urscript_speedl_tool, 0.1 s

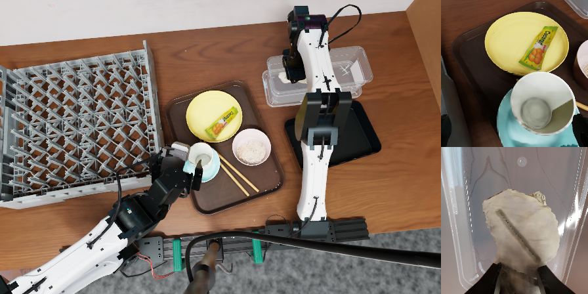R 228 836 495, 8 100 2, 17 1 -99, 22. L -109 759 199, 22 61 76, 96 0 -28, 91. Camera 906, -1 96 29, 100 1 0

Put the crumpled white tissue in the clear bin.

speedl(in_tool([-0.002, 0.003, 0.033, 0.00, 0.00, 0.00]), a=5) # right
rq_move(208) # right
speedl(in_tool([0.000, 0.000, 0.000, 0.00, 0.00, 0.00]), a=5) # left
rq_move(0) # left
